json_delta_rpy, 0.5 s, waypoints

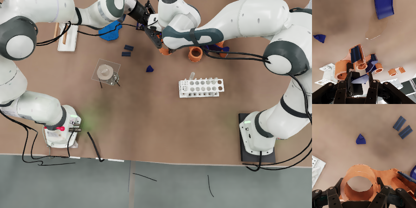R 392 -23 148, -1 0 -100, 81 58 -1, 78. L 464 39 223, -3 -63 -78, 94 -28 19, 42. Camera -185 8 1154, 25 1 -97, 3 -100 -1

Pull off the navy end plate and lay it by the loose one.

{"right": {"position": {"x": -1.3, "y": 0.1, "z": 4.3}, "rotation": {"roll": 0.0, "pitch": 0.0, "yaw": 0.3}, "grip": 0.44}, "left": {"position": {"x": 1.2, "y": 2.7, "z": -5.1}, "rotation": {"roll": 0.1, "pitch": -0.2, "yaw": -0.1}, "grip": 0.02}}
